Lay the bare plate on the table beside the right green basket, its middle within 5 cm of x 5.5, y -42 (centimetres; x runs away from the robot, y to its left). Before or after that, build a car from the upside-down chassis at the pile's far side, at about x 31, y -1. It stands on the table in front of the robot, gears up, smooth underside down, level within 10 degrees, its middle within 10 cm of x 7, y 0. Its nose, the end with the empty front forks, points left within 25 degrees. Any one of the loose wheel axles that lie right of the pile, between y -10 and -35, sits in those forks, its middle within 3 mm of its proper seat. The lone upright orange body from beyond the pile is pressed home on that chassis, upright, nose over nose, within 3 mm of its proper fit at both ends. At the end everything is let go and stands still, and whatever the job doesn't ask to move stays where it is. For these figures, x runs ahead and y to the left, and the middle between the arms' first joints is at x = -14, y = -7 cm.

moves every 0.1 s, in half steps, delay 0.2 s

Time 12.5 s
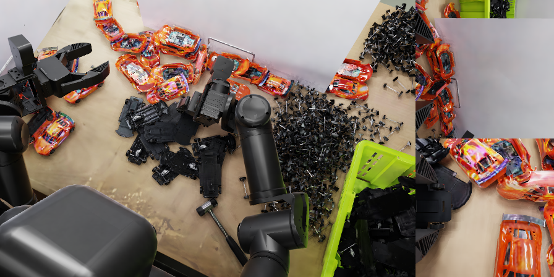C569 R485749360472591529589536472057e527693269 L434697374575526561566482427074e387723271

R490442493506484517490 L505520425463522464500
R481424482507476530490 L511522424463524462500
R473420466510470540490 L519526427463524462500
R459422455513464547490e546474490 L524530429463524462500e491500467
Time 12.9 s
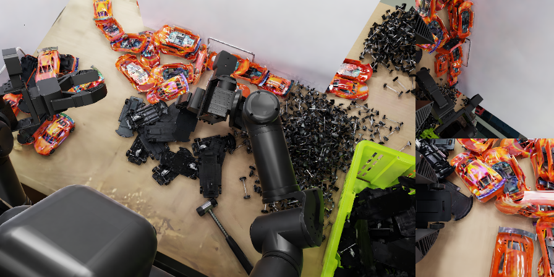C569 R483740359461587530587546481057e533689269 L436700357590517539542448426074e388723267

R456436448513464547490e540474492 L535532433463526462500e483498464
R461444445512464541490 L533540438460526466500
R459452446510464540490 L549540440461526463500
R461448454509468538490 L558540440461526463500
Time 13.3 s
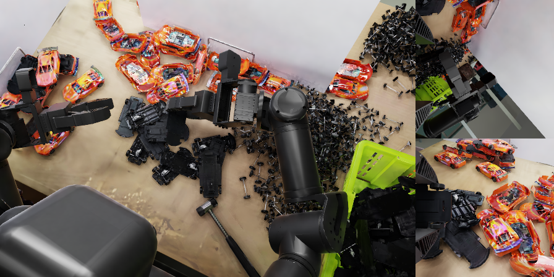C569 R474724349427565522568573508057e541685268 L443705342598498519510422438074e388723261

R461448459508472536490e510488502 L554536446467524467500
R461452459508474536490e517486499 L546530456471520471500e488496484
R478474466506480522490 L532522470480514481500e478496490
R484484475504484514490 L518520481487510491500
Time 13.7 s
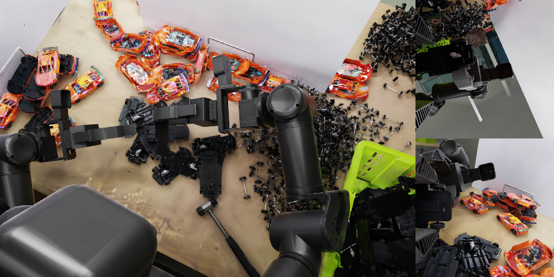C569 R465713340408539506540588526057e541683269 L453711331597475505479411460074e390723256

R492492488503492507490 L508508489494504496500
L503502496
Re508492498
Re508492498
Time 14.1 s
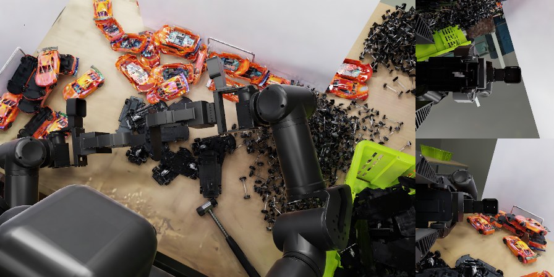C569 R461709336405531499529590532057e542682269 L457714328595469501471410468074e387723255

R504502498
hold
hold
hold
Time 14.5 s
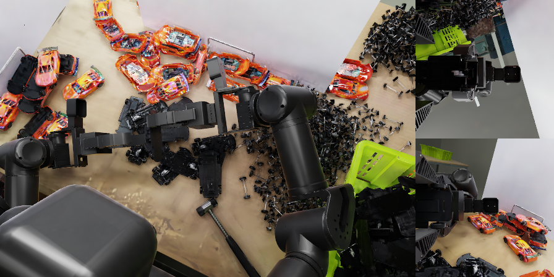C569 R462710335405531499529590532057e543681269 L457714328595469501471410468074e388723255

hold
hold
hold
L515494500499502498500
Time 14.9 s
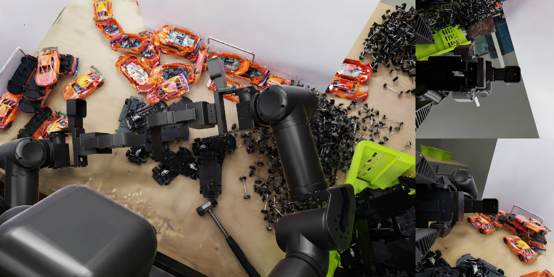C569 R462710335405531499529590532057e543681268 L457714328595469502471410468074e388723255

L530488499
L539482499500502496500
L539480499e503500505
L535486499
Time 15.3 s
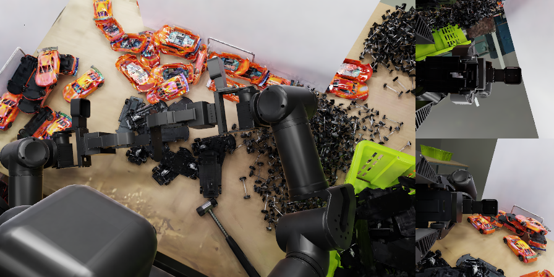C569 R462710335405531499529590532057e543681268 L460713327595469501470410469074e390723255

L529492500
L518492500500500500464
L507496501502500499464
L503500501502500499472
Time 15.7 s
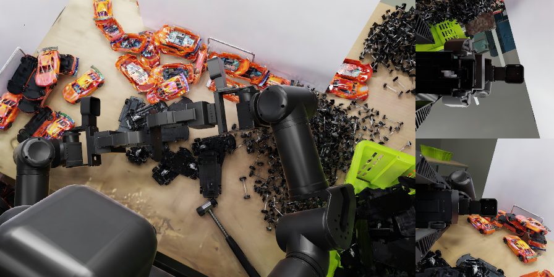C569 R462710335405531499529590532057e543681268 L466710327595468501470410470070e391723256

L502500499500502500486
L502500499500502500486
L502500499500500500486
hold
